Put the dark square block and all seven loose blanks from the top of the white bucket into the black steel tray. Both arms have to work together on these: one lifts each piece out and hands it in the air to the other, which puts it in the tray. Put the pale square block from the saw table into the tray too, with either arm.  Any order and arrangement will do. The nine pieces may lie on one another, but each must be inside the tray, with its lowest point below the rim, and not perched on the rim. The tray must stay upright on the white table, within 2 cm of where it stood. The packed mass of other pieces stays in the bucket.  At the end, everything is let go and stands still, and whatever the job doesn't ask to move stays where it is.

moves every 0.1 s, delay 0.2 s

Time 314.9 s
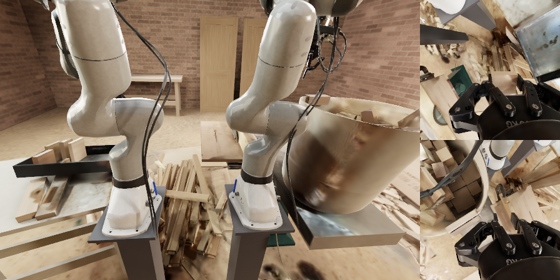C526 R602522459478596481406485532034e550464374 L389584457521597491405522523053e428463372

R559503465501483495500 L449527490495486510490
R558503464501484495500 L448527489495485509490
R558504465501484495500 L453528490495486509490
R559504465501483494500 L456529490495487508490
R554505467501485495500 L470532491496491506490
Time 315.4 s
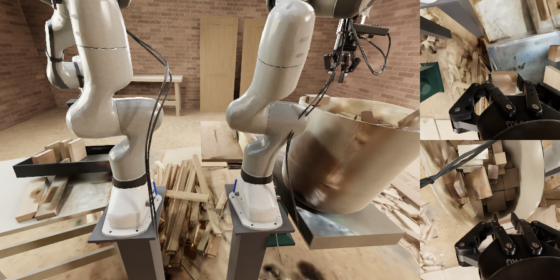C526 R633524441493598480400493501034e552465372 L363599451507599485400507495053e421464387

R550506469501487495500 L480535491498495504490
R536513477500491497500 L493533494499498502490
R523518485499494498500 L497530494
R509519494499497499500 L500520496
R505515497 L500513498
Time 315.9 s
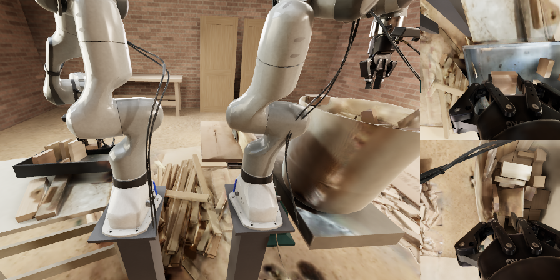C526 R653529427503598481402499481034e554465370 L354616447503598482401500486053e413467400

R501507498 L500504499
R501502499
hold
hold
hold
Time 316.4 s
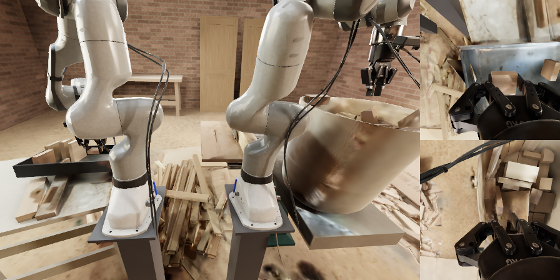C526 R655532426504598481402500480034e554465369 L354619447502598482401500486053e411469403

hold
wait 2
R501509499 L500508498
R501518498 L500515497
R501530495499499499500 L500527496
R502535494 L501533495
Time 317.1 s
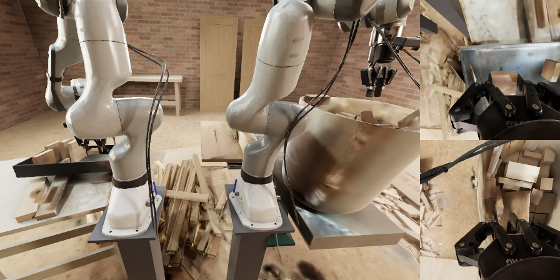C526 R655536425504598480402500480034e554466369 L354621446503598482401500486053e410470405

R502532494 L501530495
R502527494 L500523497
R502517495 L499513499
R502512497 L499510499
R502506498500501500467 L499506499501500500517
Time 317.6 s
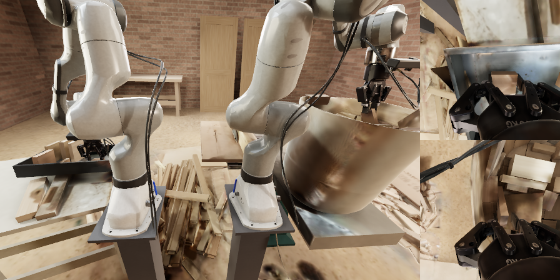C526 R655550423505598480402501479034e554466368 L355634444503598482401500486053e405475414

R502503499500501500467 L500504500501500500517
R501501500500500500470 L500501500500500500517
R501501500500500500480 L501500500500500501511
R500501499500500500484
R500501499500500500484
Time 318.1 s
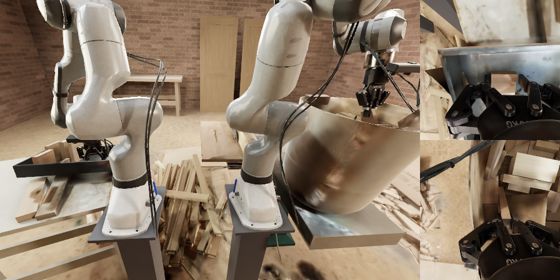C526 R655552422505598480402501480017e554466368 L355636444503598482401501486070e404476415

R500501499500500500484
R500500499
R500500499
R500500500
R500500500
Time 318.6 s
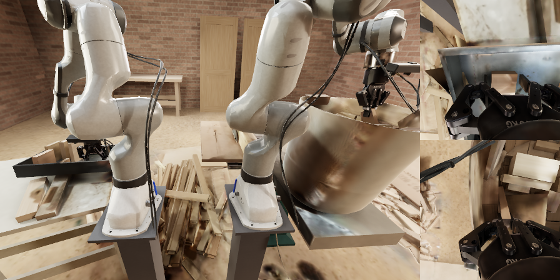C526 R655552422505598480402501480017e554466368 L355636444502598482401500486070e404476415

R500500500
R500493501 L500495501
R500485502 L499490502
R499473503 L500478503
R498466504 L500471504
R498454504 L500460506
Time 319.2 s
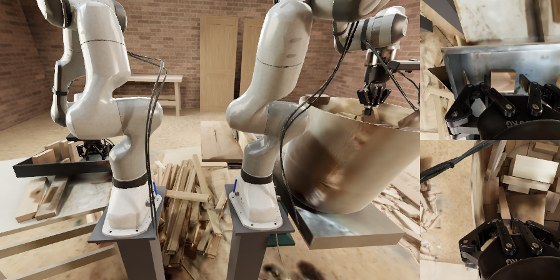C526 R656547423505598480402501480017e554466368 L354632445502598483401499486070e406473411

R498445504 L499455507
R493437508500501501490 L503449509500502499500
R488438510499503502490 L507447509501503498500
R472455520499509503490 L522453510503508496468
R459470529499514503490 L533458509505513495468
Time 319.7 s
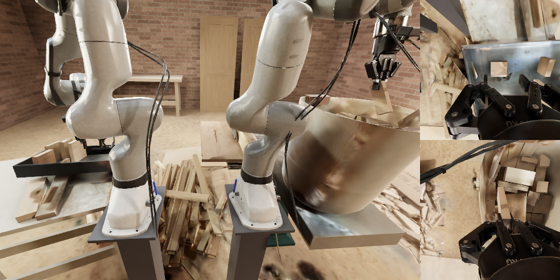C526 R653520425504598480402501481017e553465370 L355608449502599484401500488070e416466395

R446487536499517503490 L545467510506515494471
R443493536499518503490 L547469510507516494482
R440496537500519504490 L547470510507517493492
R441496537500519503490 L547470510508518493500
R441495537500519503490 L547470509507517493500
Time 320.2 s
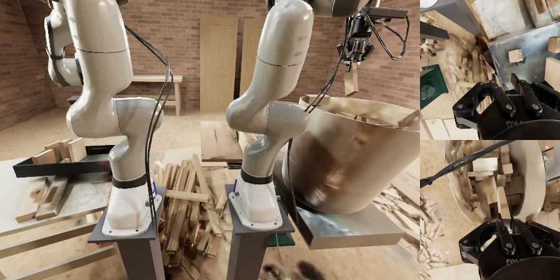C526 R627513443492597479401495512017e551464374 L376589455508599493402509517038e427463373

R440495536499519503490 L548470509507517494500
R438498534499519504490 L548469510507517494500
R437499532499519504490 L547469510508517493500
R436502529499519504490 L547470509507518493500
R435503527498519503490 L547470509507518493500
